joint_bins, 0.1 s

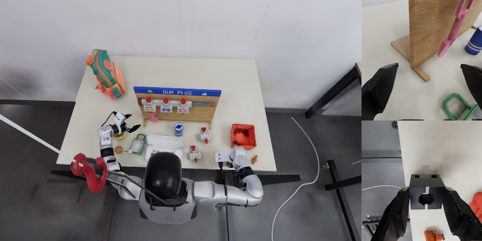R joints 3 -85 3 -16 -4 16 71, 188 -303 29, 1 1 -100, 100 -1 1, 36. L joints -39 48 10 31 -19 21 -68, 376 220 105, 63 -70 -35, -72 -69 9, 81. Camera -107 -45 1069, 46 1 -89, 4 -100 1

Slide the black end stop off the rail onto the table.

129 128 128 127 128 128 128 0 128 128 128 128 128 128 128 255
